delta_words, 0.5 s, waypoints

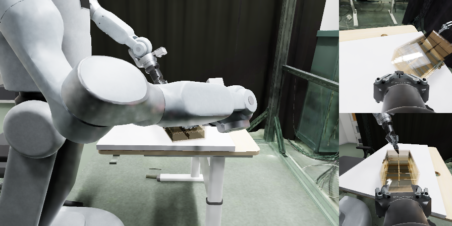R 86 312 823, -22 50 84, 97 0 26, 72. L 10 308 1090, 47 81 -35, -37 -18 -91, 0. Camera 403, 0 31 95, 100 -1 0

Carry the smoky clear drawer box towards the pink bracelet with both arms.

R left 10 away 23 ccw 1 close 1 L right 4 up 1 near 29 tipnear 1 cw 1
